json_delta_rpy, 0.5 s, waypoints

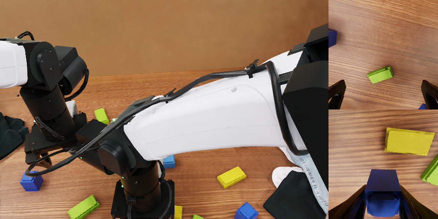R 172 -4 59, 0 -1 -100, -9 -100 1, 31. L 296 148 109, 4 -1 -100, 24 -97 2, 93. Camera -56 -36 543, 75 -3 -66, -6 -100 -3

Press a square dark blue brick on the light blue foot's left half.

{"right": {"position": {"x": 87.4, "y": -83.0, "z": 57.5}, "rotation": {"roll": 2.1, "pitch": -3.0, "yaw": 5.5}, "grip": 0.21}, "left": {"position": {"x": -57.5, "y": -6.0, "z": -49.0}, "rotation": {"roll": 4.6, "pitch": 6.0, "yaw": 23.5}, "grip": 1.00}}
